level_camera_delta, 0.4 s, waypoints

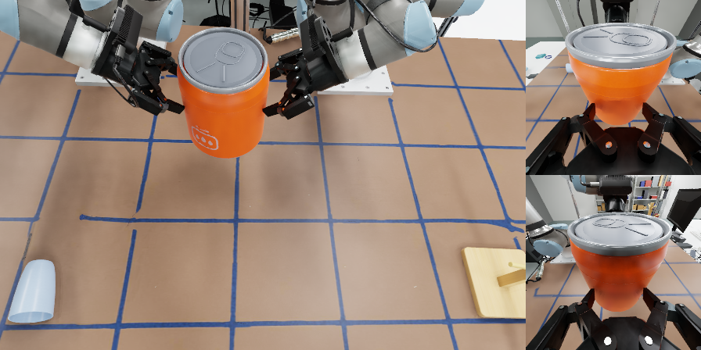R -122 532 482, 82 58 2, 2 0 -100, 89. L 33 533 485, -82 58 -2, -2 0 100, 89. Camera 807, 6 87 49, 100 -6 0

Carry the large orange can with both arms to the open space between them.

R511493503500500499499 L508491503499500501499
